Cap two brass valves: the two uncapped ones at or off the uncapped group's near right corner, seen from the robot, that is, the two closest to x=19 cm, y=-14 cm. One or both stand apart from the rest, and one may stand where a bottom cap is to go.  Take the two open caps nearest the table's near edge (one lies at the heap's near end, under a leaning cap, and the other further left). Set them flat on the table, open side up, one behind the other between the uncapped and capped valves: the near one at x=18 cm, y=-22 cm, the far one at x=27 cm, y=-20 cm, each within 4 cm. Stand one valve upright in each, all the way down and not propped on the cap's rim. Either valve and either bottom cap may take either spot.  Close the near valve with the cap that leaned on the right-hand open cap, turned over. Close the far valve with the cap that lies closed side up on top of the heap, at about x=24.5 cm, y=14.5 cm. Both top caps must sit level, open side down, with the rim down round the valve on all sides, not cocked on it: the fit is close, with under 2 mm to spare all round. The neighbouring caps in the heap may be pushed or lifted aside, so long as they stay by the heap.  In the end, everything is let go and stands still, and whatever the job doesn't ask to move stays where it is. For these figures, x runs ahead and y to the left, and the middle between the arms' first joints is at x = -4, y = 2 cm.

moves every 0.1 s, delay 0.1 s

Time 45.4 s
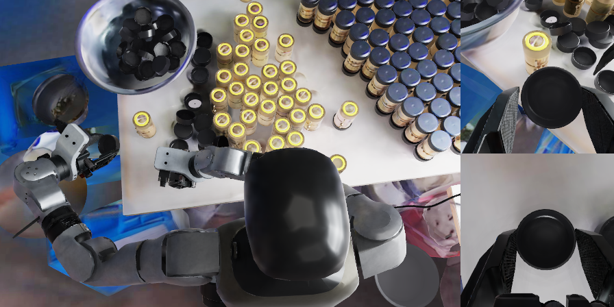C573 R462735309439579507512500599046e530687294 L435709319557557559573498432045e440679258

R502457495500496511490
R501471496500497509490
R499484495499498505490
R498494497
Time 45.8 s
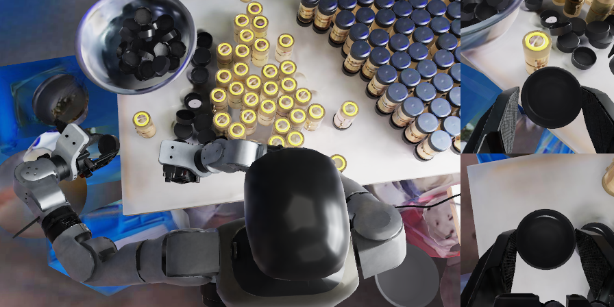C573 R463725308432573506509499600046e536687297 L435709319557557559573498432045e440679258

R499497499
hold
hold
hold
